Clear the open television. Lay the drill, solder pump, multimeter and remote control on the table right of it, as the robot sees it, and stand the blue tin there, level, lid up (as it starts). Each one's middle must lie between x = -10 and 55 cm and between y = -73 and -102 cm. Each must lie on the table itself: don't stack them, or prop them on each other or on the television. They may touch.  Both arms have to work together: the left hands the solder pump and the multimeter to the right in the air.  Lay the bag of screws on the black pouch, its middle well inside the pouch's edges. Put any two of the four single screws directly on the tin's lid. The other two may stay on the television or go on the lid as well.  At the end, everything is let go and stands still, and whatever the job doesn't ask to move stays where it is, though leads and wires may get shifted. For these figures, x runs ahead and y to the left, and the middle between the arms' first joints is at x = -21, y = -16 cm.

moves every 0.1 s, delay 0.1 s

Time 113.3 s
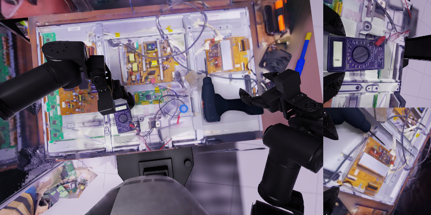C589 R586662281480582554579481558092e585626168 L460685248512585448403499475072e402589235

R436487487499478504500 L502487503
R436485486499478504500 L501494504
R436482487500477504500 L500498503
R436481488500476504500 L500498502
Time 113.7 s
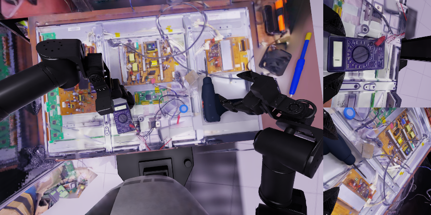C589 R560656275460581544559486580092e587624169 L461681249513585448403500475072e400587234

R437480488499476505500 L500498502
R437479488499476505500 L500498503
R442479489500477505500 L500498503
R446480490500478505500 L500498503
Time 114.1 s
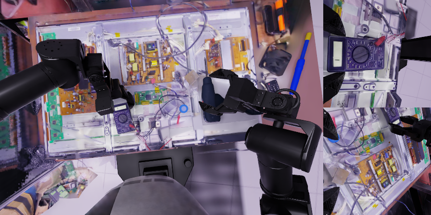C589 R535649270443578526530490595092e591624178 L461681248513585448403500475072e400587234

R456483492500481504500e510494534 L500498503
R463486493500484504500e511492532 L500498503
R482493497500491501500 L500498503
R495498500500497500500 L501498502
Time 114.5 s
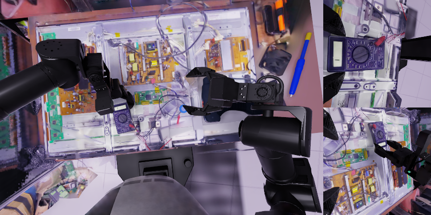C589 R518643267434574511507492599092e593622189 L461681249513585448403500475072e400587234

hold
hold
hold
L510491506501493500490
L519484512501486500490
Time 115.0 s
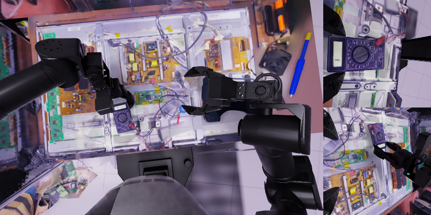C589 R517642267433574510506492599092e594622190 L461680249514585449404499473072e400587234

L527477517501480500490
Re508493503 L531477519501476501490
Re510492503 L533478520503473501490
L532481520503472501490
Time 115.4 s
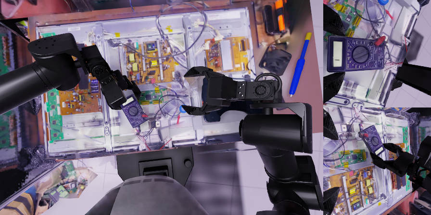C589 R517642267433574510506492600092e595621191 L473672257527586457417498444072e396583234

R496503500 L529485517503472502490e491499494
R492507501 L528488516504472502490e494504495
R488512502 L527488511505472500490
R486515502 L523488509505472501490
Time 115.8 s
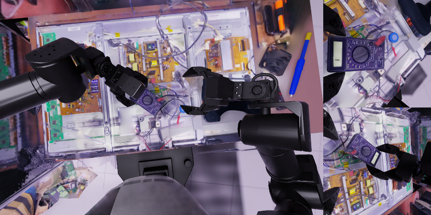C589 R516644267434574510506492599092e596621191 L484667265539589477448501414072e394582232

R485516501 L518489508505474501490
R485516501 L517490506505476500490
R487513501 L514492503504480500490
R489511501 L513492502503484500490
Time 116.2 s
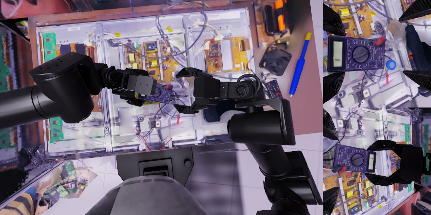C589 R510650268434574510506492599092e593622192 L490663270542591499484507401072e394584232

R493506501 L509495501502492499490e507517498
R497502501 L506497499e502510497
L501501499
hold
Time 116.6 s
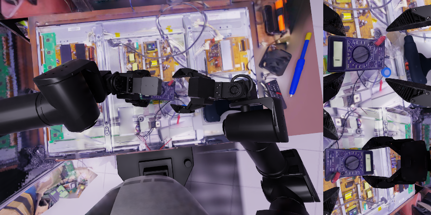C589 R508653268434574510506492600092e592623193 L493662270542590506495509401072e396589231

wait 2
R494505501
R489510502
R483517501
R480520502
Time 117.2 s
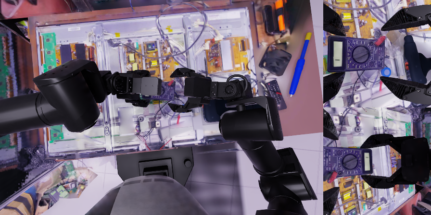C589 R506655269434574510506491599092e590624193 L493662270543590506495509401072e396589231

R482519501
R485515501
R492508500500500500460
R497502499500500500460
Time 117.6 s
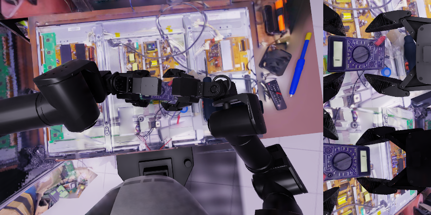C589 R499662270434574510506492599090e587626194 L493662270543590506495509401072e396589231

R500500500500500500460
R500500500500500500460
R500500500500500500460
R500500500500500500460
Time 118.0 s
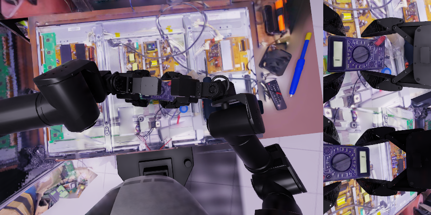C589 R499662270434574510506492599075e586626194 L493662270543590506495509401072e396589231

hold
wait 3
L501500499500500500515
L501500499500500500515
L500500499500500500513
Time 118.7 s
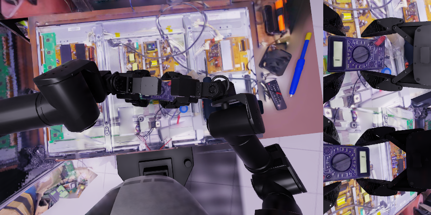C589 R499662270434574510506492599075e586626194 L493662270543590506495509401076e396589231

L500500500500500500507
hold
hold
hold
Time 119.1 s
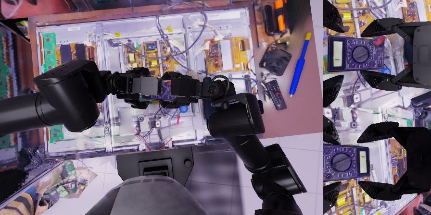C589 R499662270434574510506492599075e586626194 L493662270543590506495509401086e396589231

hold
L495492498
L489484497
R514503500500505500490 L478483495
R528506500500510500490 L470487491501499500500
R543510499499515500490 L460499483500496501460
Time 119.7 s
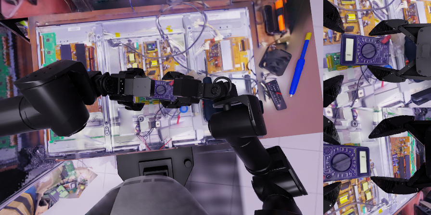C589 R502663270434574514510491599075e587626191 L487657268543590506495508400086e391586228

R551510499499518500490 L454507479500495501460
R559508499499521500490 L447519473498492502460
R564506498498522500490 L444525470498490503460
R567505498498523500490 L444528467497486503473e470505446
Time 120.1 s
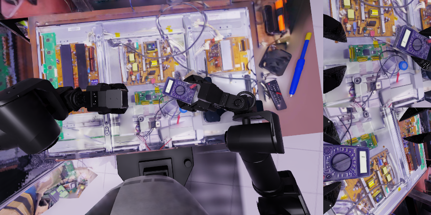C589 R523666271439574530536492593075e589624174 L468661260540591509504508400044e377585213

R568503498499524500490 L444528467496483504483e475503446
R567502498498524501490 L443527467495480505494
R568501498498524501490 L443525468495478505500
R568501499499524501490 L446523471495477506500
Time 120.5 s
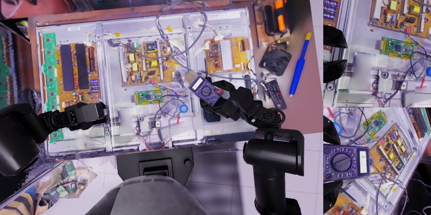C589 R549666271452574547564494576075e584622158 L445672247532594513529504404023e367584194

R568501499498524501490 L450523474494477506500
R568501499498524501490 L459520480495481505500
R567499500499524501490 L464518483496483505500
R567499500499524501490 L480510491498491503500
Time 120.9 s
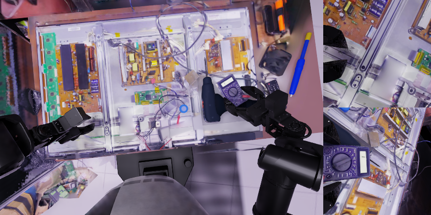C589 R576667270469575559586497551075e578623153 L428680238521597515556500417023e363580184

R567499501499523501490e501504508 L492504497
R567499501499523501490e505504512
R568499500498523501490
R567498501499523501490
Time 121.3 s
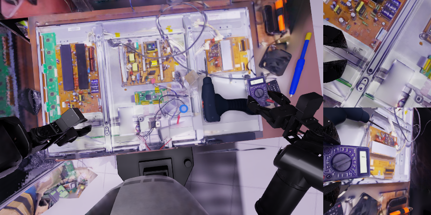C589 R603667269488576564598499519075e577625157 L424682236519597514560500420023e363579182

R567496502499523501490
R567498501499524501490
R567498502499523500490
R565503502499523501490
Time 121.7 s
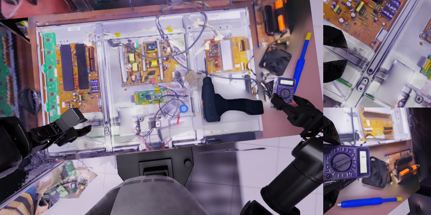C589 R630668269508578562599501486075e579628168 L424682236519597514560500420023e363579182

R566505502499523501490
R564510501499523501490
R563513501499522501490
R561518501499522502490
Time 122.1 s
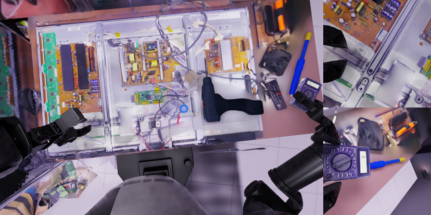C589 R657672268527579554589500455075e583629184 L424682236519597515560500420023e363579182

R561519502499522501490
R555522502499520502490
R550525503499519502490
R540528501499515502490e511481540
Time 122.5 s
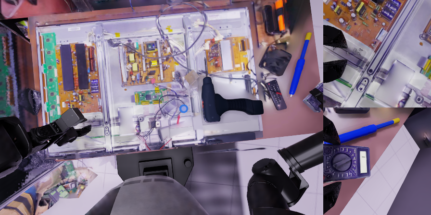C589 R681680268541581542572499430075e587625201 L424682236519597515560500420023e363579182

R529531502500511502490
R517532502501507502490
R508531501501504502490
R502526500
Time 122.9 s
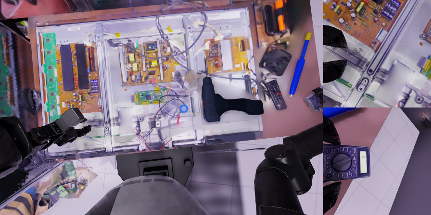C589 R692693268546582535561500421075e591618212 L424682236519597515560500420023e363579182

R500521500
R501514500
R501509499
R502503500500501500514
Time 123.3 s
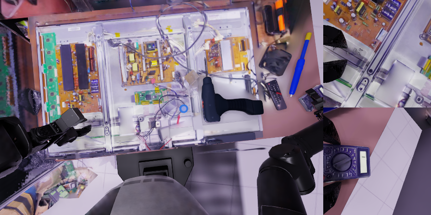C589 R692700268546582535561500420075e593617213 L424682236519597515560500420023e363579182

R499503499500500500512
R498502499500500500510
R499501499500500500505
R500501499
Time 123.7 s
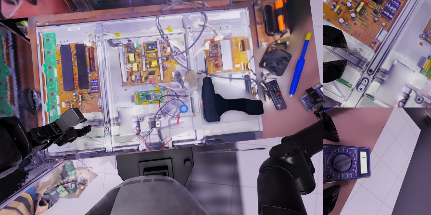C589 R693701268546581535560500420086e593617213 L424682236519597515560500420023e363579182

R500502498
R500502498
R500500499
hold
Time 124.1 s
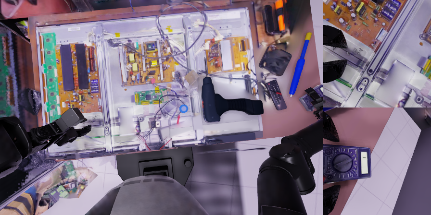C589 R692701268546582535560500420086e593617213 L424682236519597515560500420023e363579182

hold
R500502498
R500502499
R500501499
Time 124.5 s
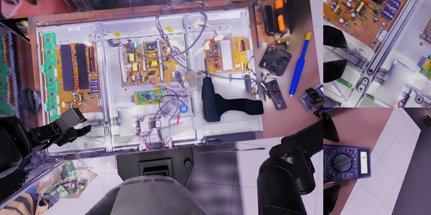C589 R692701268546582535560500420086e593617213 L424682236519597515560500420023e363579182

hold
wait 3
R500489499
R500479500
R497469502
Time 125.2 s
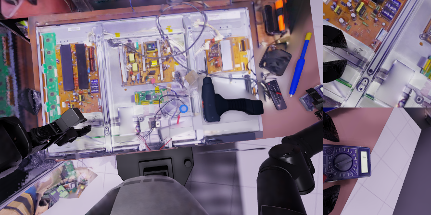C589 R692698268546582535560500420086e592617213 L424682236519597515560500420023e363579182

R491465502501498499500
R483461505503496497460
R476460504503496496460
R463465507505495496465
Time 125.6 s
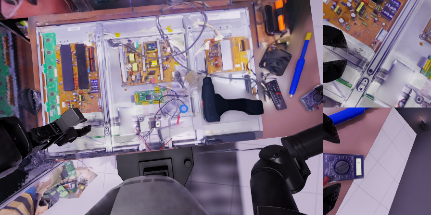C589 R687684269546580538562502422072e586622210 L424682236519597515560500420023e363579182

R457466509506493495482
R448473508506492494495
R446476508506492494500
R441486509506491495500
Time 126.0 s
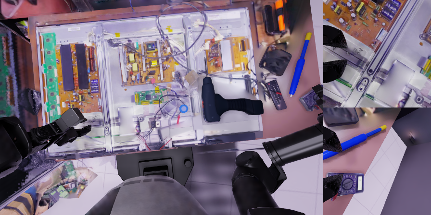C589 R669670273547573549570504428046e572631203 L424682236519597515560500420023e363579182

R442488509506491494500
R441496508504491495500
R442498508504491495500
R444501504503491494500
